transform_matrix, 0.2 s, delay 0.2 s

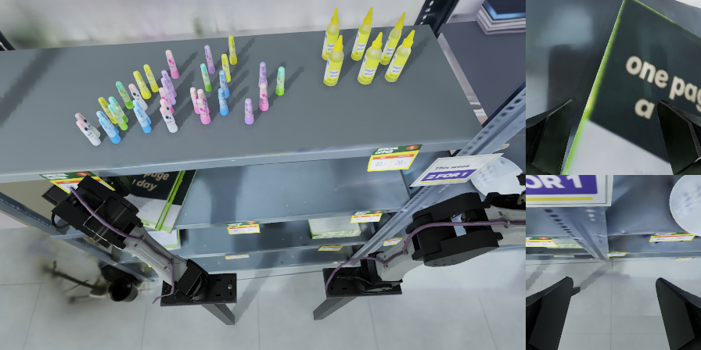R 109 -512 223, 83 -1 -56, 1 -100 3, 87. L 341 504 45, 92 -15 -36, -2 -94 34, 86. Camera -171 49 931, 50 -1 -87, -5 -100 -1
right matrix: 0.563 0.008 0.826 0.109 0.026 -1.000 -0.008 -0.512 0.826 0.026 -0.563 0.223; gripper: 0.087
left matrix: 0.393 -0.020 0.919 0.341 0.302 -0.941 -0.149 0.504 0.868 0.337 -0.364 0.045; gripper: 0.086

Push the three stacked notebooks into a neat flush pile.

right matrix: 0.562 0.007 0.827 0.109 0.025 -1.000 -0.008 -0.512 0.826 0.025 -0.562 0.224
left matrix: 0.393 -0.008 0.920 0.335 0.301 -0.944 -0.137 0.513 0.869 0.331 -0.368 0.034; gripper: 0.087
